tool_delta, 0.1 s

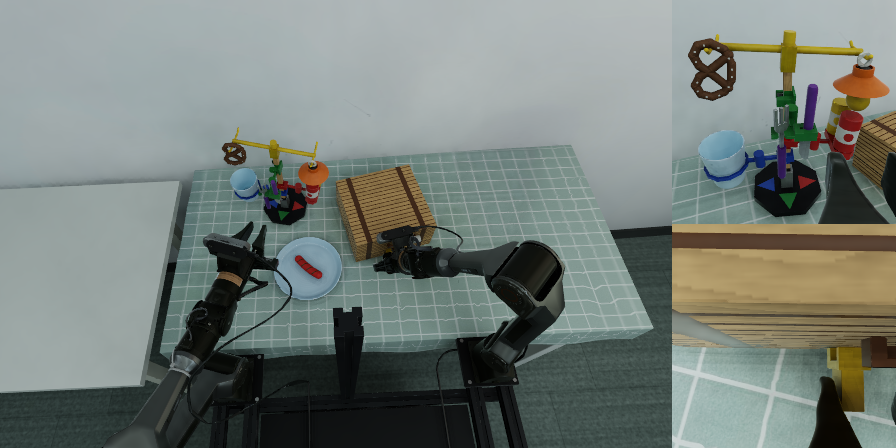R 134 952 435, -13 87 48, 97 0 26, 31. L -188 725 402, 26 15 95, 96 5 -27, 23. Camera 981, -2 87 50, 100 2 0

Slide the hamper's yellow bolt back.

R500512500499500500501 L500500500500500500501
